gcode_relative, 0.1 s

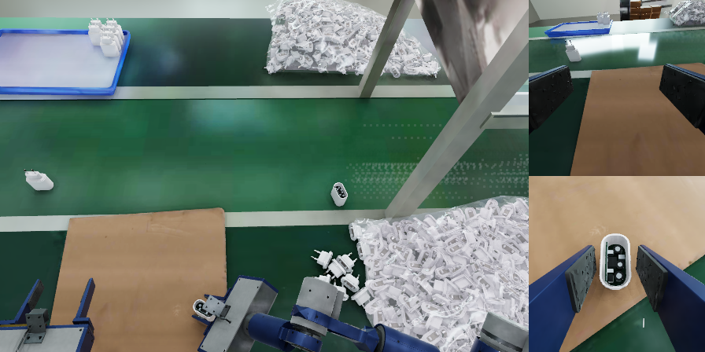R 362 152 45, 32 56 -76, 87 -49 0, 39. L 389 408 139, 93 2 -37, 1 -100 -4, 86. Camera 200 57 842, 52 -4 -85, -4 -100 3

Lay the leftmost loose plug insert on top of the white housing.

T1 G91 G1 X-1.0 Y-2.0 Z4.9 A-0.1 B-0.1 C0.2 S58.9
